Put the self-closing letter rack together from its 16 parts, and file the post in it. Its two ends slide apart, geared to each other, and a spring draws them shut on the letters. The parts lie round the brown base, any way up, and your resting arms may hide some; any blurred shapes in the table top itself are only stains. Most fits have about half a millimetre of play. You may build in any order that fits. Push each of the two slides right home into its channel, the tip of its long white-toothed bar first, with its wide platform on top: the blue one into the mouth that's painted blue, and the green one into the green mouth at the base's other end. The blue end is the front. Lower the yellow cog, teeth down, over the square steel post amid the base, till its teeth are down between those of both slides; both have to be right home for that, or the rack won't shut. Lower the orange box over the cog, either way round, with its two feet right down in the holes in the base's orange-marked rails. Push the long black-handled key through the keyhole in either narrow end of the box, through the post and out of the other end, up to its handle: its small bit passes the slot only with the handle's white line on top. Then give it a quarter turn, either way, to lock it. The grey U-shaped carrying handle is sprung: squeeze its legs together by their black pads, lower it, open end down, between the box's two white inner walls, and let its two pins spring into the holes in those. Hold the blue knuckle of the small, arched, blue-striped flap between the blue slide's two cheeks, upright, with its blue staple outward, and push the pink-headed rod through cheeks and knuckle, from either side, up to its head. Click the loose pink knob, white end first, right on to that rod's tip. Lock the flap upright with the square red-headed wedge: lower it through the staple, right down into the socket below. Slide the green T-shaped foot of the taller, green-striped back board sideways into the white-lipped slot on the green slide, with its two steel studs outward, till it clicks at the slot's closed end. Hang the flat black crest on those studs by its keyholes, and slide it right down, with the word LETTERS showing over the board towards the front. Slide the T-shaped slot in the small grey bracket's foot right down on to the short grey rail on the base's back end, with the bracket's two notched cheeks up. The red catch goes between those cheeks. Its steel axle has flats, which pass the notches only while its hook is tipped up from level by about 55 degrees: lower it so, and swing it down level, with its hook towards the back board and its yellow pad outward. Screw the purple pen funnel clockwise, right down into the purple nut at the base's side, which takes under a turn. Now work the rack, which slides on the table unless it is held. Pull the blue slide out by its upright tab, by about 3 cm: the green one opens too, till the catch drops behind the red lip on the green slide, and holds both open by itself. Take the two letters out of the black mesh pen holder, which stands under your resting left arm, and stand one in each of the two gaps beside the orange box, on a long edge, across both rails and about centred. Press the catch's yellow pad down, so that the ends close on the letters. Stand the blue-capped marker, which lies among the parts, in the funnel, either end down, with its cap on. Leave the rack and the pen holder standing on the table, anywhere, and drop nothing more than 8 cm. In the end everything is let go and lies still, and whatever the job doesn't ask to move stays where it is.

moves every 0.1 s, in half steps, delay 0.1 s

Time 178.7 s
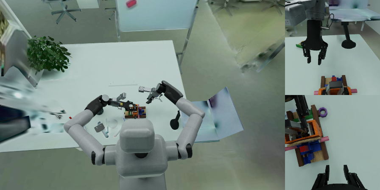C559 R513812420463592509522499598033e591743355 L486808402587549503503500400044e394741335

L499516498
L499516498
L497514499
L498508501
